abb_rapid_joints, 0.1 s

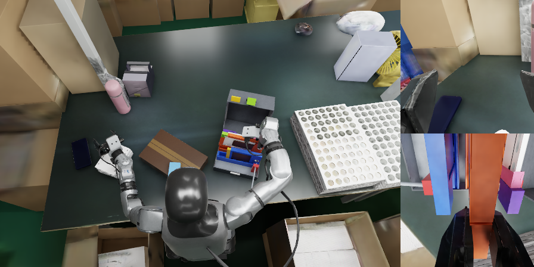R joints -86 -75 75 23 14 26 82, 315 -290 165, 4 0 -100, 96 -28 3, 14. L joints -28 37 9 20 -14 8 28, 391 401 172, 78 62 7, 62 -74 -26, 78. Camera -131 -30 1120, 47 0 -88, -5 -100 -2
T_ROB_R: MoveAbsJ [-85.8,-75.1,75.4,22.7,13.5,25.8,82.0], vmax, fine, tool0;
T_ROB_R: g_MoveTo 13.9;
T_ROB_L: MoveAbsJ [-28.1,37.4,9.4,20.0,-14.2,7.6,27.9], vmax, fine, tool0;
T_ROB_L: g_MoveTo 77.9;

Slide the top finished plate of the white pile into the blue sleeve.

T_ROB_R: MoveAbsJ [-86.0,-75.1,75.5,22.8,13.7,25.8,82.0], vmax, fine, tool0;
T_ROB_R: g_MoveTo 0.0;
T_ROB_L: MoveAbsJ [-31.0,36.3,10.9,19.6,-16.7,16.0,31.4], vmax, fine, tool0;
